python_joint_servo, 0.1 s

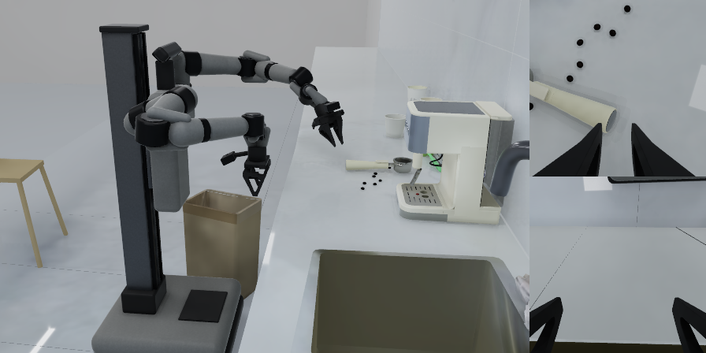R joints -27 85 -20 -142 -14 -47 -86, 308 -190 -15, 0 -1 -100, 3 100 -1, 89. L joints -80 29 -63 -89 50 43 -26, 552 -40 93, 40 -51 -76, -91 -34 -25, 23. Camera 484 -1691 573, -9 93 -34, 99 10 0
right.servo_j([-0.472, 1.485, -0.342, -2.470, -0.239, -0.824, -1.500])
right.gripper.move(0.089)
left.servo_j([-1.404, 0.513, -1.101, -1.560, 0.880, 0.745, -0.446])
left.gripper.move(0.023)

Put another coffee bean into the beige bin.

left.servo_j([-1.293, 0.263, -0.966, -1.337, 0.821, 0.771, -0.332])
left.gripper.move(0.025)
